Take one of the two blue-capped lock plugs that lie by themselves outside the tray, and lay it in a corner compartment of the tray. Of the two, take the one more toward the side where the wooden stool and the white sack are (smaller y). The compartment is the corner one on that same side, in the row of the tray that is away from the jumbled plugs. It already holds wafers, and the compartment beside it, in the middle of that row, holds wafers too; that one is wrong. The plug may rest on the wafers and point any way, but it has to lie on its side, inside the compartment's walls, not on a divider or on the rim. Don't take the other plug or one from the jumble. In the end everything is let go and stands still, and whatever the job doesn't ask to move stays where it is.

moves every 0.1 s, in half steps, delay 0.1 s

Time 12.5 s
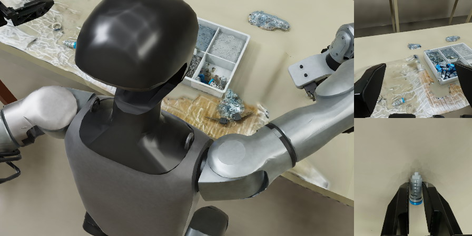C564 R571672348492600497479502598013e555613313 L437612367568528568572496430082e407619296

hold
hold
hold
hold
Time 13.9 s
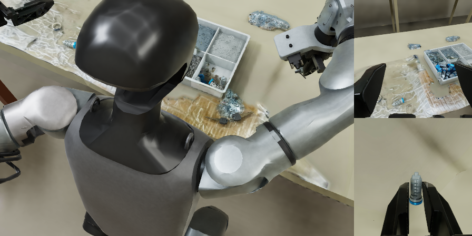C564 R558657356492600499495500600013e552601313 L437612367568528568572496430082e407619296

R438484529498524500490
R433486536498524500490
R435486536500522500490
R433488538502522500490
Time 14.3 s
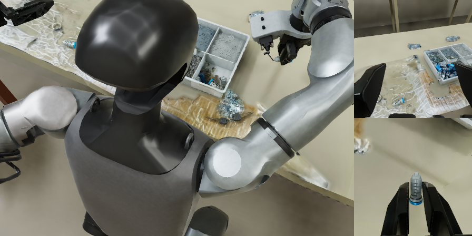C564 R548655361492600498507502600013e547599317 L437612367568528568572496430082e407619296

R433490538502524500490
R435492538502522500490
R437496540504524499490
R440498543506524499490
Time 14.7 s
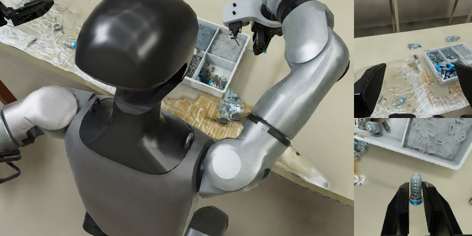C564 R536655367492600498519503598013e540598323 L437612367568528568572496430082e407619296

R443500539504522499490
R468496529504516499490
R481500521504510499490
R485506518504506499490
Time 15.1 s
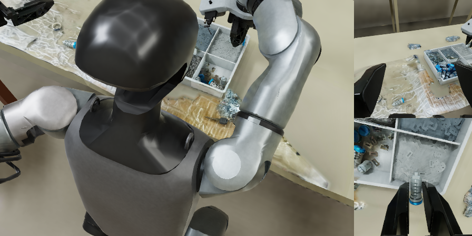C564 R528656372492600500528502596013e533600328 L437612367568528568572496430082e407619296

R482514517
R486516514
R494510511
R497510509
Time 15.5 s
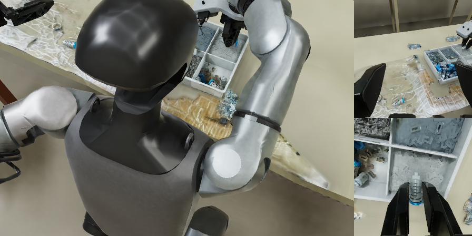C564 R524659374491600500529502596013e531602329 L437612367568528568572496430082e407619296

R499510508
R499512506
R501506506
R501508506
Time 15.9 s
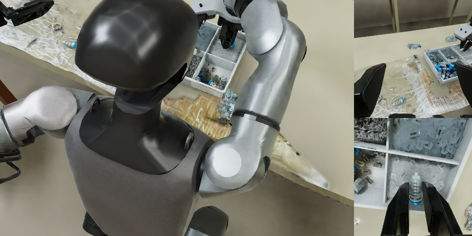C564 R524662374491600500529502596013e531603330 L437612367568528568572496430082e407619296

R503510506
R503510504
R503506504
R502504502
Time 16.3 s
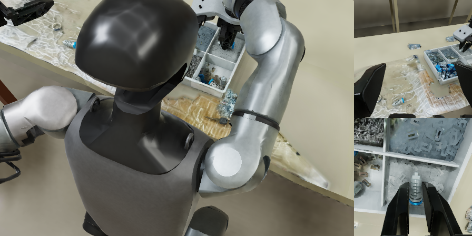C564 R523663375491600501529501596013e531604330 L437612367568528568572496430082e407619296

R502504500
R502504500
R502504500
R502504500
hold
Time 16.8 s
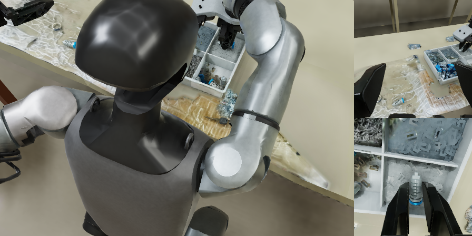C564 R523663375492600502530501596014e531604331 L437612367568528568572496430082e407619296

hold
R502502500500498498514
R502502500500498498514
R502502500500498498511
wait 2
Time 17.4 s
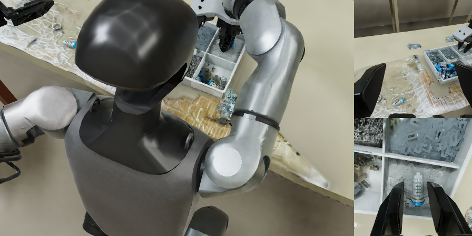C564 R523663375492600501529501596026e530604330 L437612367568528568572496430082e407619296

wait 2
R504482499
R504466499
R508428497
R510398501
R510420502
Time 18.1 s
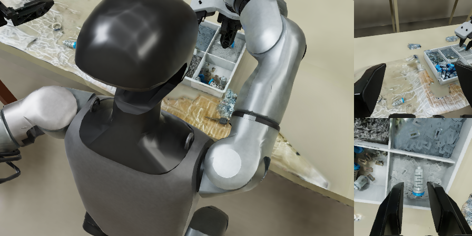C564 R524654375492600501528501596026e530601330 L437612367568528568572496430082e407619296

R507460503
R506484501
R505486503
R502488502
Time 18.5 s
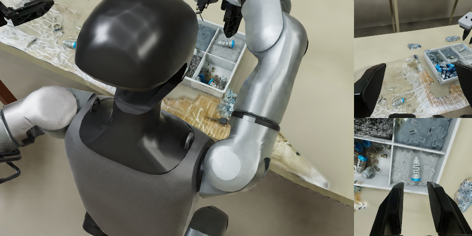C564 R524650375492600501528501596026e530599329 L437612367568528568572496430082e407619296

R504488501
R502490502
R502494502
hold
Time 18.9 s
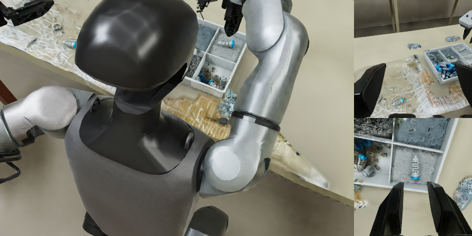C564 R525649375492600501529501596026e530598328 L437612367568528568572496430082e407619296

hold
hold
hold
hold
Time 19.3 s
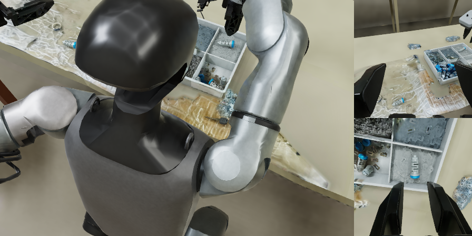C564 R525649375492600502529501596026e530598328 L437612367568528568572496430082e407619296

hold
hold
hold
hold
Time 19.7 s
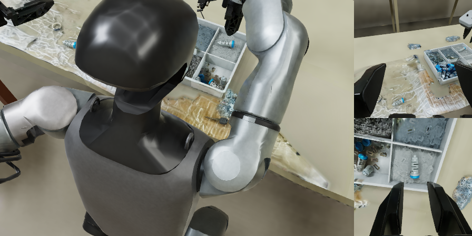C564 R525649375492600502529501596026e530598328 L437612367568528568572496430082e407619296

hold
hold
hold
hold
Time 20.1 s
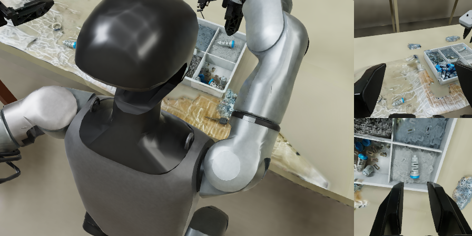C564 R525649375492600502529501596026e530598328 L437612367568528568572496430082e407619296

hold
hold
hold
hold
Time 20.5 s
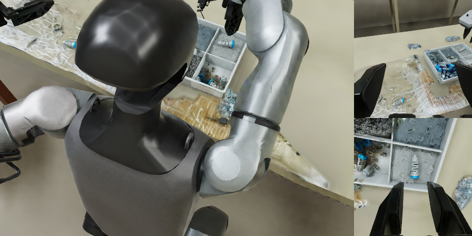C564 R525649375492600502529501596026e530598328 L437612367568528568572496430082e407619296

done
